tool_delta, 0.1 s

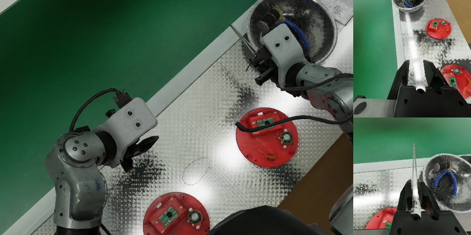R 162 650 337, -43 65 63, 80 -4 59, 10. L -49 609 180, 56 71 43, 56 6 -83, 29. Camera 729, 0 95 32, 100 0 0

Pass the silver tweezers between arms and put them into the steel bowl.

R499515501488498512490 L495498493502503497499
